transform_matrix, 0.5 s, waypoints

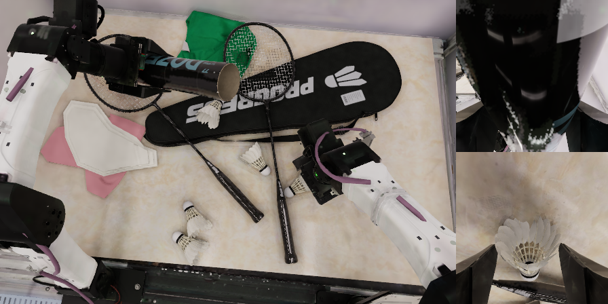R 294 -175 40, 17 -22 -96, -81 -58 -1, 65. L 461 189 205, 33 -53 -78, 90 -8 43, 62. Camera 154 23 771, 25 2 -97, 10 -99 0
right matrix: 0.559 -0.811 0.172 0.294 -0.781 -0.585 -0.221 -0.175 0.279 -0.011 -0.960 0.040; gripper: 0.065
left matrix: 0.292 0.899 0.328 0.461 0.844 -0.081 -0.530 0.189 -0.449 0.431 -0.782 0.205; gripper: 0.062

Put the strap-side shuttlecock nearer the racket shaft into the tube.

right matrix: 0.563 -0.811 0.160 0.293 -0.779 -0.585 -0.226 -0.176 0.277 0.003 -0.961 0.035; gripper: 0.056
left gripper: 0.021
